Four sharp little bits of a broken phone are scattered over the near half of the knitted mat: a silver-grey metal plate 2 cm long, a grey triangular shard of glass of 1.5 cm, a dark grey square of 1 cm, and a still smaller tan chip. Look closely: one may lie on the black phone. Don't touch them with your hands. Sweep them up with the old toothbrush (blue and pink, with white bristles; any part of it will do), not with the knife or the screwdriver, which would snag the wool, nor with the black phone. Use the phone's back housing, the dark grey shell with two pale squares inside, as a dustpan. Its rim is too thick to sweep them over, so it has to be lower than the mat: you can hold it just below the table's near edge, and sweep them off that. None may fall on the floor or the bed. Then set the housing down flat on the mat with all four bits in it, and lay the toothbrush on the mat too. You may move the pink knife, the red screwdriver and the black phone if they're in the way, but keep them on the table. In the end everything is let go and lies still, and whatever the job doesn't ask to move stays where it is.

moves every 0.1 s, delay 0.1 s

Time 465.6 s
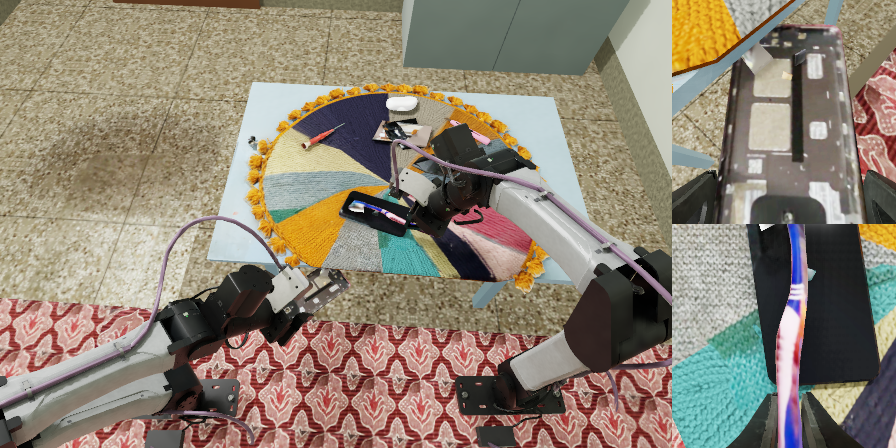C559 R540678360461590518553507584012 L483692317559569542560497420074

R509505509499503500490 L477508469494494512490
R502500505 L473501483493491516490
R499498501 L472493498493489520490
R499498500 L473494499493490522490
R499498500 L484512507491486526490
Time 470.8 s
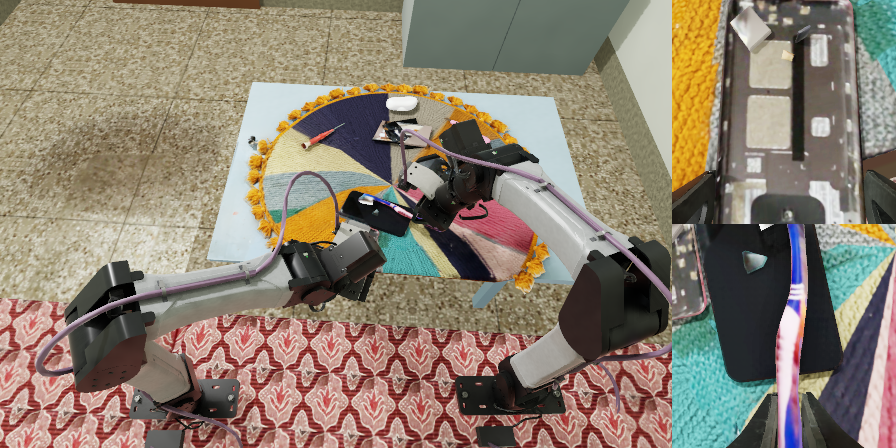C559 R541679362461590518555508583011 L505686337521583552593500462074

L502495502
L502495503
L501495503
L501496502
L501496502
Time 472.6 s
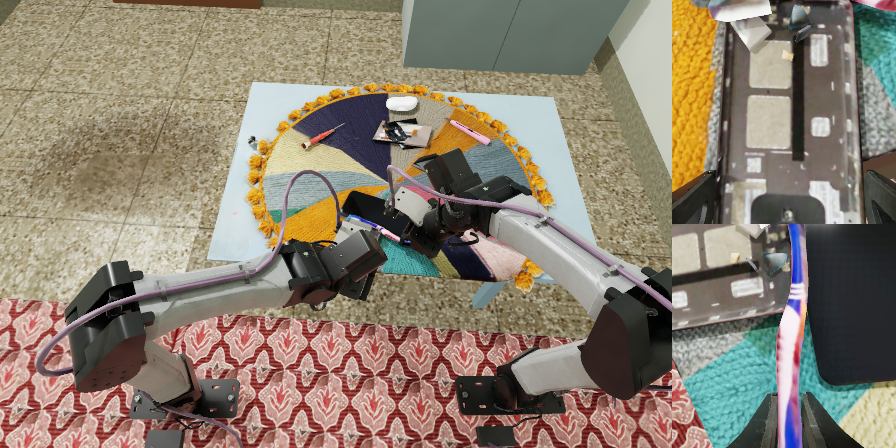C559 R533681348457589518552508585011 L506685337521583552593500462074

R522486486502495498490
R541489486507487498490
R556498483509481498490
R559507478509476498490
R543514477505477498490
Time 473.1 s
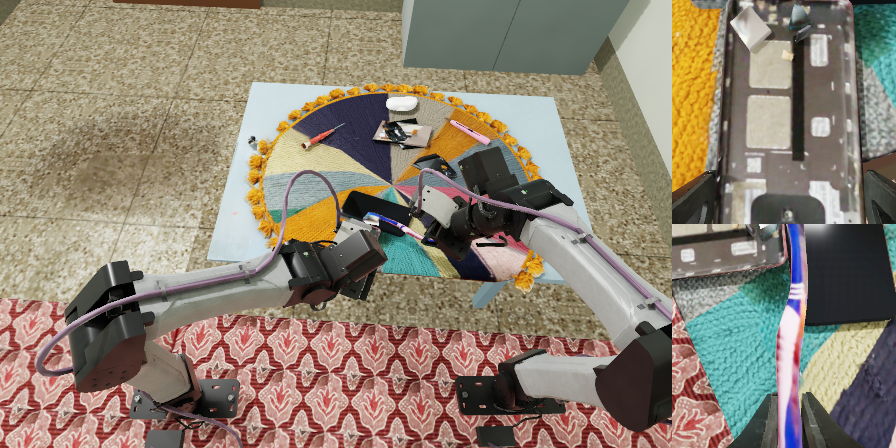C559 R549675347456587524546499589011 L506685337521582552593500462074

R528516478502480499490
R510513482500485500490
R501509485499489501490
R498506488498493501490
R498506490497496501490
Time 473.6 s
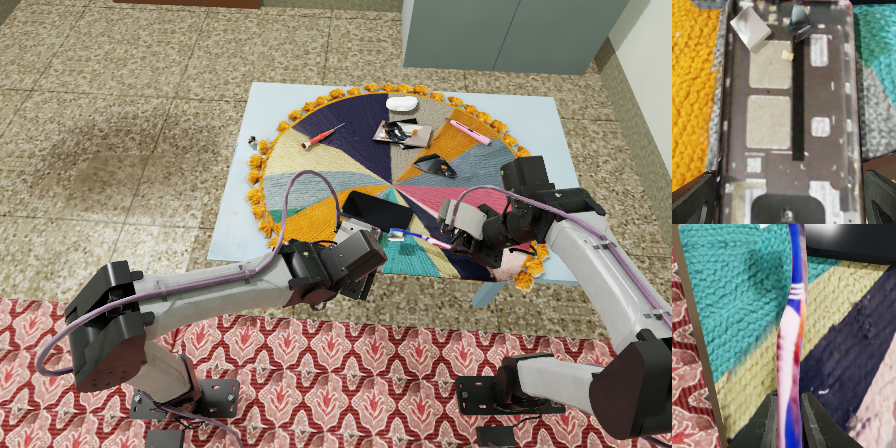C559 R557677344454587520531495595011 L506685337521582552593500462074

R499506491497498501490
R499506491497499501490
R499505492497500501490
R499503495
R499501498
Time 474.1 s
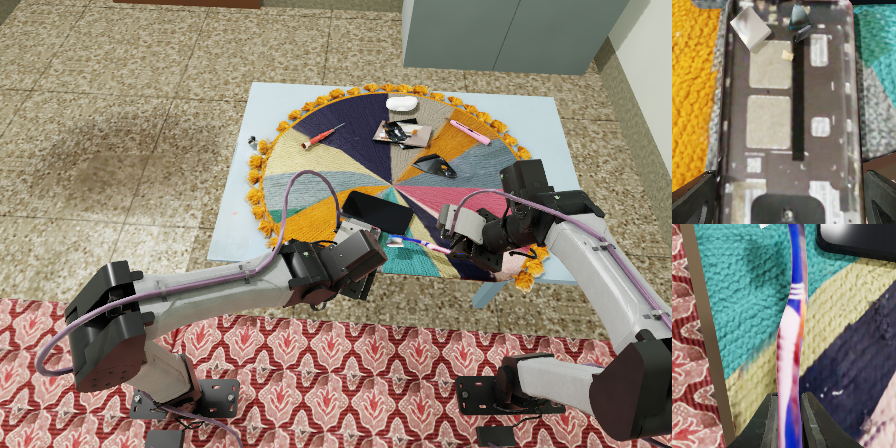C559 R557679342453587517529497596011 L506685337521582552593500462074

hold
hold
R500504500 L497489501499499499490
R500507500 L495479502
R500510500 L485480518499496500490
R500510503 L473489533498493501490
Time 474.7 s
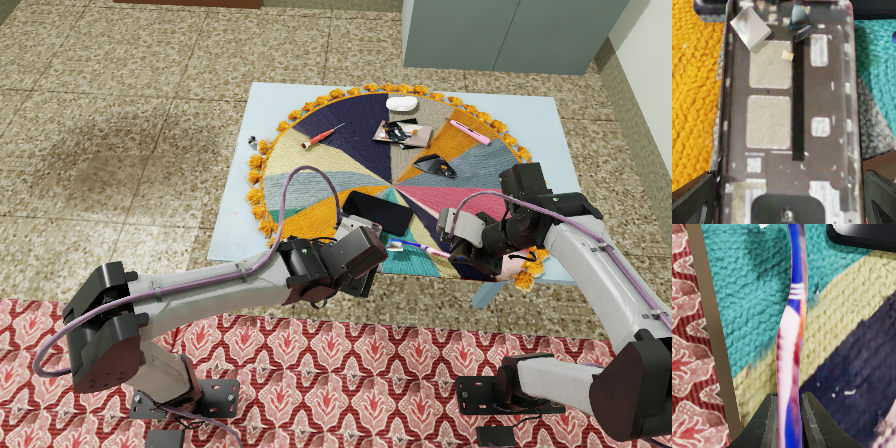C559 R557681340453587515529499596011 L506679339523581554593497464074

R500508505 L463502546497490504490
R500508506503500500490 L461509548496491505490
R500504507503500500490 L470509542496494504490
R500501507503500500490 L476512538495497504490
R500499507 L486521527495500504490
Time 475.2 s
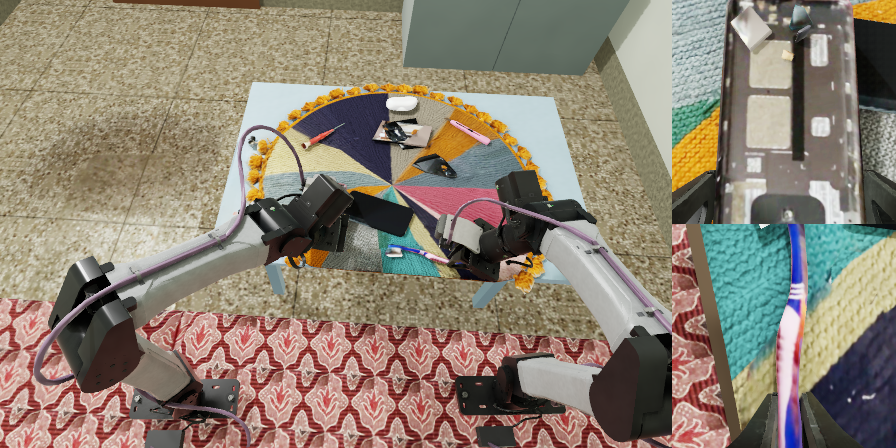C559 R557684340453587515529499596011 L490676359512581558598498482074

R500500506 L491528518495502503490
R500500505 L498530508496504502490
R500500504 L501532503496504501490
R500500503 L501530499496504502490
L501526498495503502490
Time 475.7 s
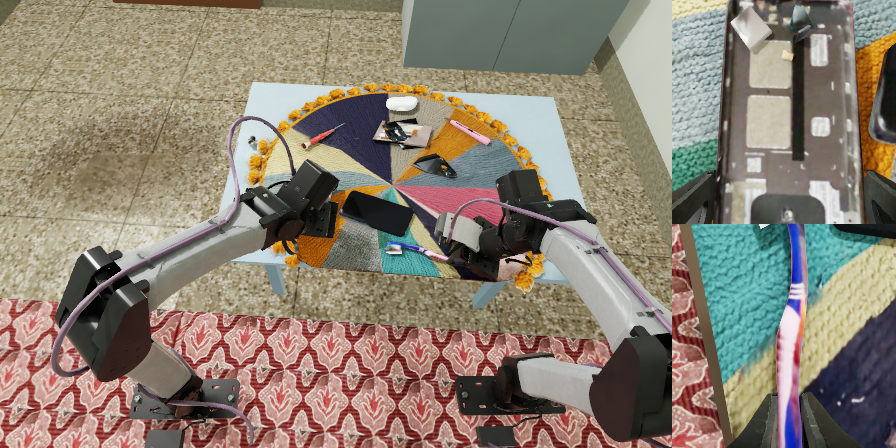C559 R557684341453587517529497596011 L487681364511581557599499483074

L501521498496503502490
L500520497496503502490
L500520497495503503490
L499521496495502503490
L499518496495502503490
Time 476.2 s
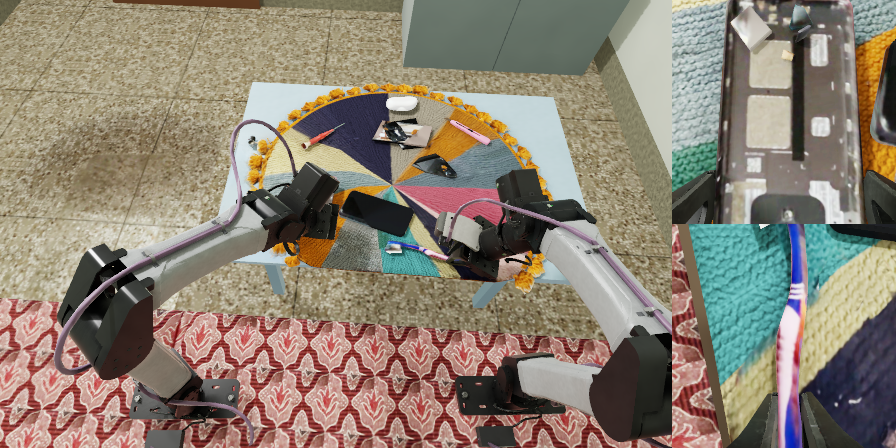C559 R556684341453587517529497596011 L488683364512582556598499482074

L498512497497501502490
L499504499
hold
hold
hold
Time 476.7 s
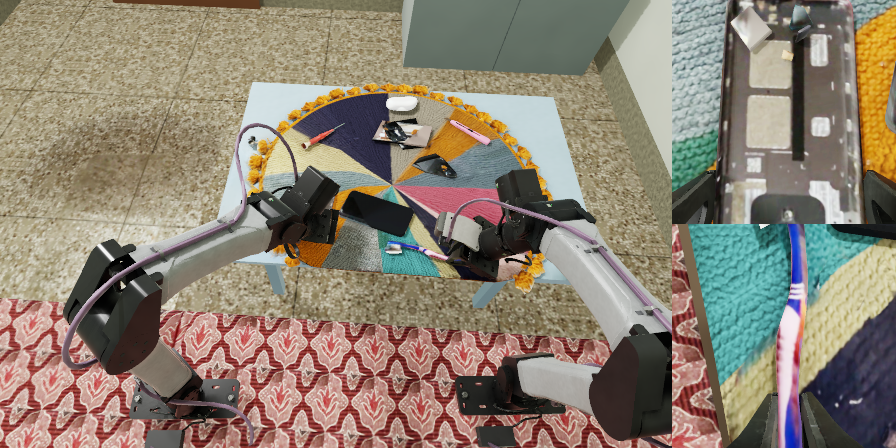C559 R556684341453587517529497596011 L487686364511583554598500480074

R500500500500500500516 L500501499500500500516
R500500500500500500516 L499501499500500500517
R500500500500500500514 L499501499500500500513
hold
L499501498
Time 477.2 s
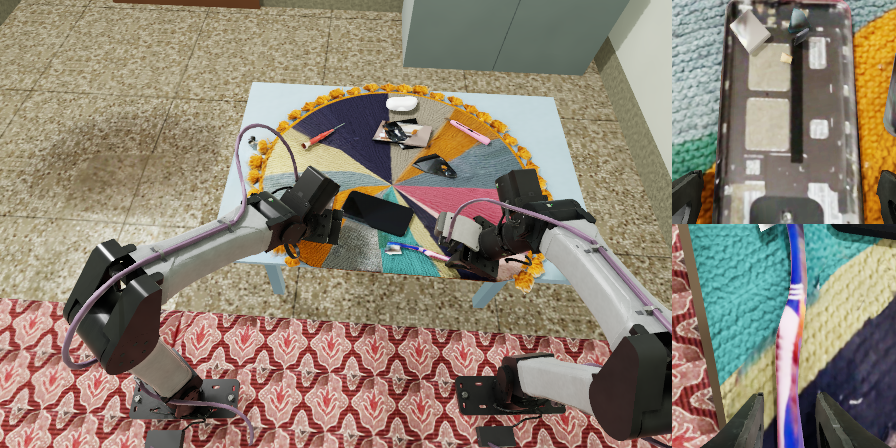C559 R556684341453587517529497596026 L488686364512583555598499480089

L499501498
R503490499 L497488494
R505481498 L496476489
R511468495 L490460477
R515461492 L487444468
R516462487 L487439467502499498500
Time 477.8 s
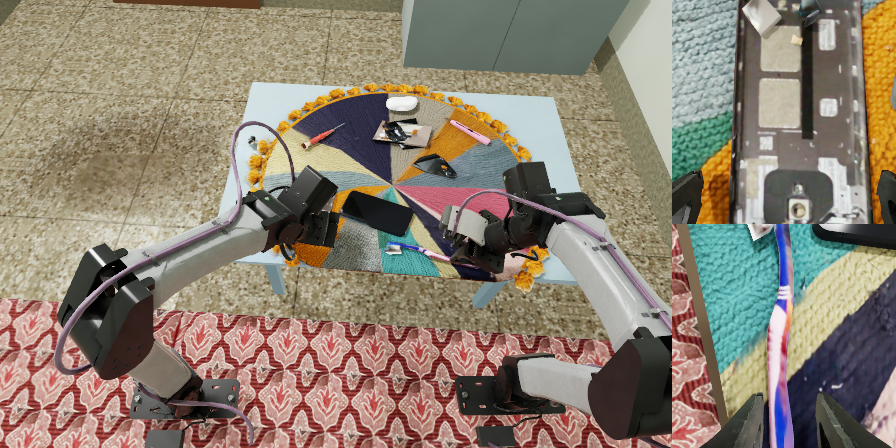C559 R560677343454587519532496595026 L485681359510585552598501480089

R514466483 L486443468502499498500
R507478483498497501500 L487464480
R502488485498497501500 L490482489500497502500
R498495488498497501500 L494490496501497502500
R498495492 L498490499502498500500
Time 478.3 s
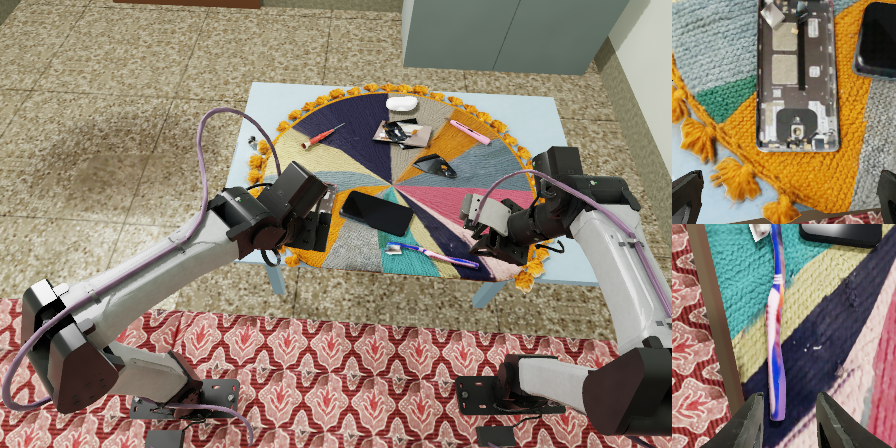C559 R564670340454587518531497595026 L482669350511585551598500479089

R498494495 L501488501503498499500
R498494496 L501488502503498499500
R498495497 L502488503503499498500
R499496498 L501491502503499499500
R499498499 L500496501
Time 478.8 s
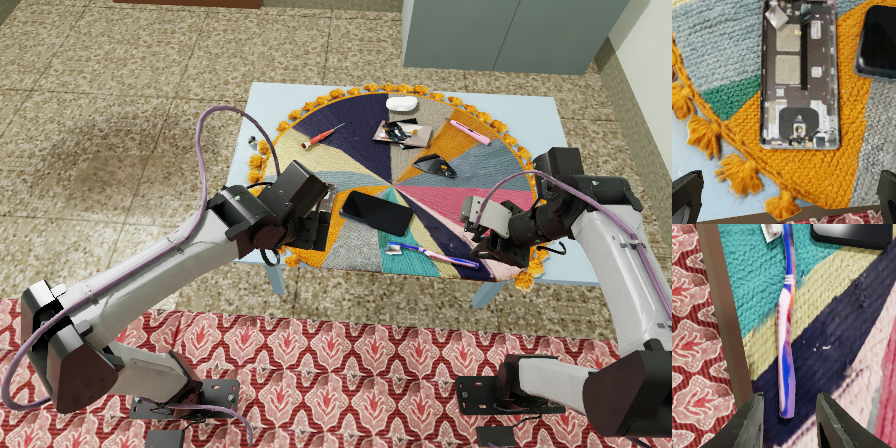C559 R564668339453587517530498595026 L482667351511584553598500481089

L500497500
L500498500
L500498500
L500498500
hold
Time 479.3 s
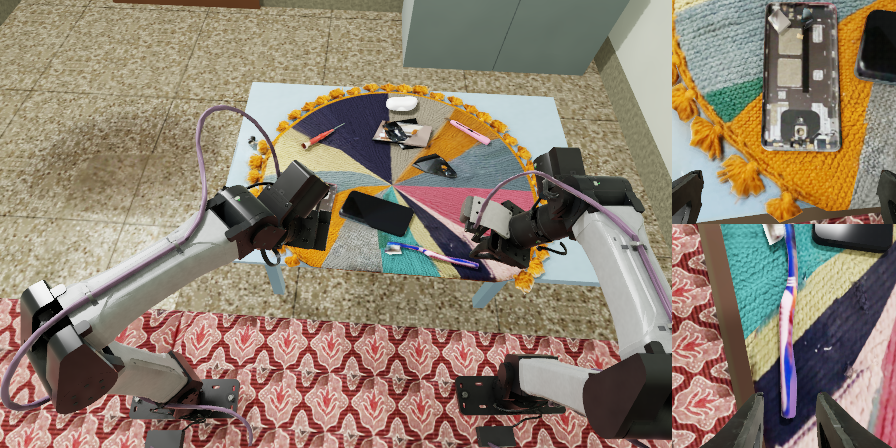C559 R563668339453587517530497596026 L482666351510584554598500481089

hold
hold
hold
hold
hold
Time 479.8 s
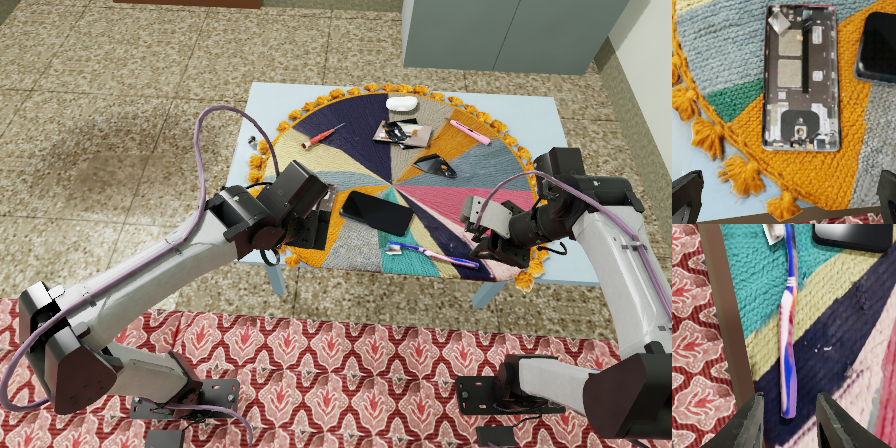C559 R563668339453587517530497596026 L482666351510583554598500481089

hold
hold
hold
hold
hold
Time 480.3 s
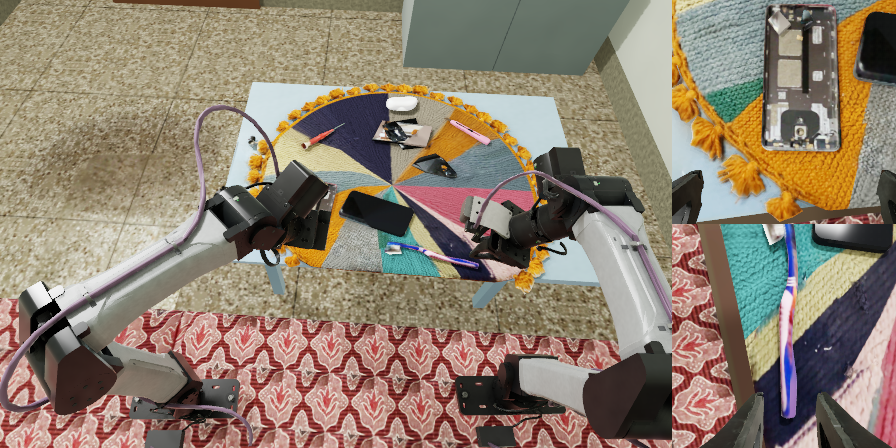C559 R563668339453587517530497596026 L482666351510583554598500481089

hold
hold
hold
hold
hold
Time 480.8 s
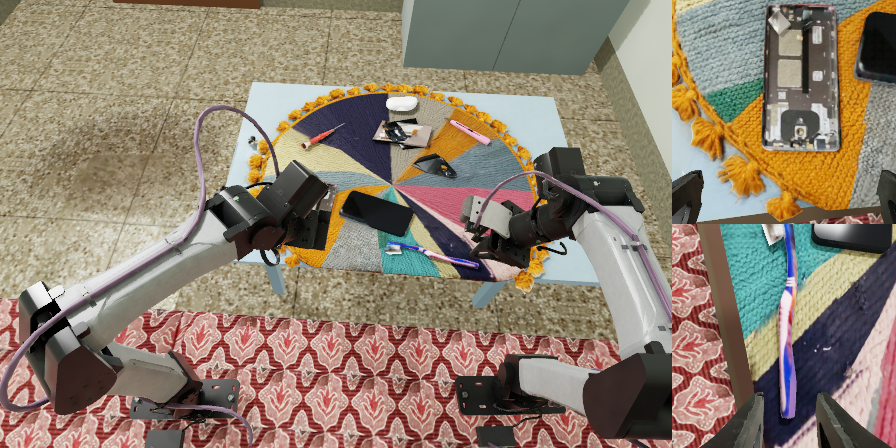C559 R563668339453587517530497596026 L482666351510583554598500481089

done
